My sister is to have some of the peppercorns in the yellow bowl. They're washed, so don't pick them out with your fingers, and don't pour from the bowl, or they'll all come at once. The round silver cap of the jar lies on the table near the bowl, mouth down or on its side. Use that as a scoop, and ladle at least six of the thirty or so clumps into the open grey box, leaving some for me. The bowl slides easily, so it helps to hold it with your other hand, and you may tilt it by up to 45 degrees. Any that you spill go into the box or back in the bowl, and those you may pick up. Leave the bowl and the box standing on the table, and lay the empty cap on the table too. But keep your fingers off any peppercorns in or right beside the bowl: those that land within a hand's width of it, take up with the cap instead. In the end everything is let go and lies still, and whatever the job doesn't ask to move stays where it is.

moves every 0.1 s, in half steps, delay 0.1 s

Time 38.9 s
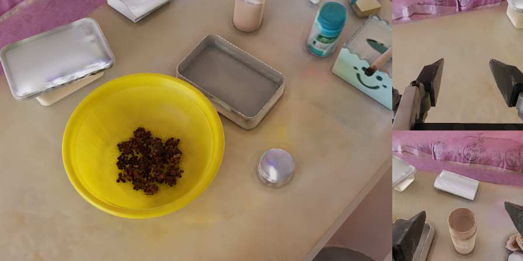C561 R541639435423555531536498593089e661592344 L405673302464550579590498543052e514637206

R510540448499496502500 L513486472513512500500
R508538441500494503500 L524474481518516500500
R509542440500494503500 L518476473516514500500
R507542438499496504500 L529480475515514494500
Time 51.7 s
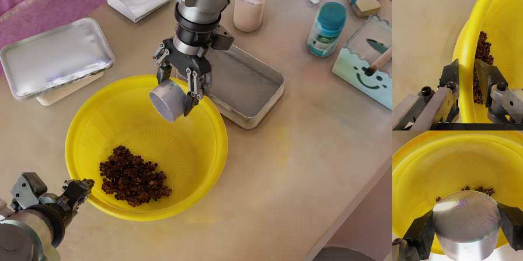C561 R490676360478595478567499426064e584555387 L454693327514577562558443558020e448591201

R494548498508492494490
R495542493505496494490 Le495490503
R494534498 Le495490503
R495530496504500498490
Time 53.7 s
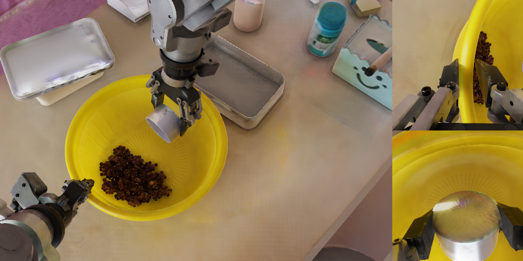C561 R488693359485598485571500429064e567559382 L454693327514577562558443558020e447590201

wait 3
R503504497503500500490
R505510494
R509512486501500498490
R511512491
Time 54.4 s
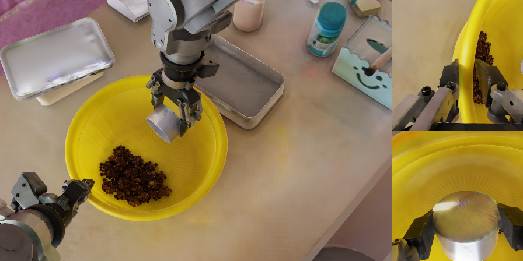C561 R488694359485598487570501429064e567559382 L454693327514577562558443558020e447590201

R508514491e484496494
R504516495e480496493
R502512501
R497512503
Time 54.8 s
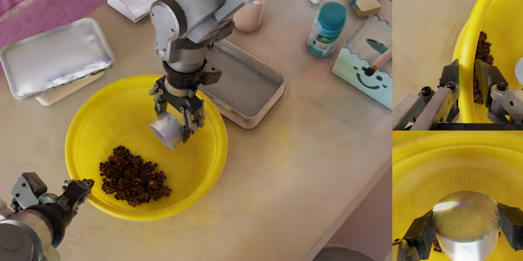C561 R489696357486598486571500429064e565559381 L454693327514577562558443558020e447590201

R497514500
R500516497
R503516497
R501516498
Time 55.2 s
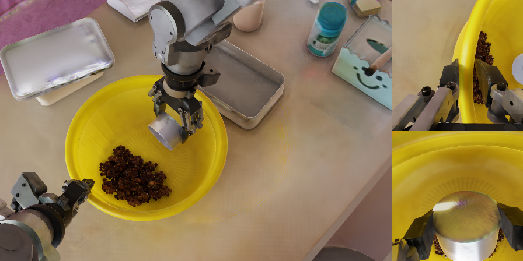C561 R489698357486598487570501429064e563560381 L454693327514577562558443558020e447590201

R501516498e485504493
R501516498e485502493
R502516501
R499512502
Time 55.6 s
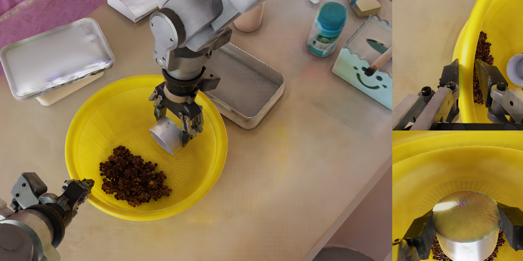C561 R488701357486598487571500429064e562561380 L454693327514577562558443558020e447590201

R501516498
R503518497
R504516498
R503512500
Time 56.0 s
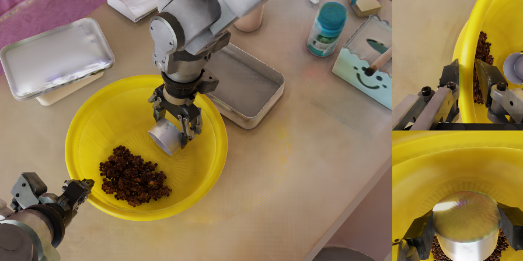C561 R488703357486598487570500429064e561562379 L454693327514577562558443558020e447590201

R503510500
R503512500
R501512498
R501512498
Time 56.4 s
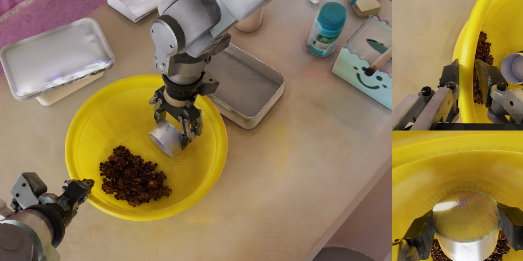C561 R488705357486598487570500429064e561564379 L454693327514577562558443558020e447590201

R501510498
R503512500
R503512500
R503512500
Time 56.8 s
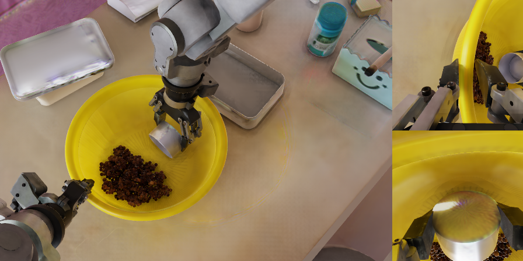C561 R488706357486598487570500429064e560565379 L454693327514577562558443558020e447590201

R503512500
R500500500
hold
hold
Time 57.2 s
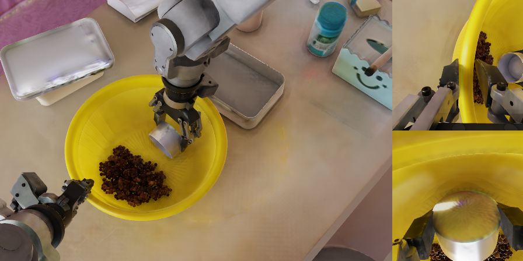C561 R488706357486598487570500429064e560565378 L454693327514577562558443558020e447590201

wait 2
R501498498
R503496497
R493498489496500502490
R484498481493500505490
R475502474492500506490
R472504468491500508490
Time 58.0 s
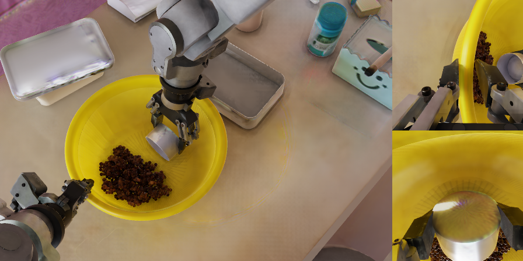C561 R486706354484597483571500429064e560566378 L454693327514577562558443558020e447590201

R473504470492500506490
R477504475496502505490
R478504476
R480502478497500503490
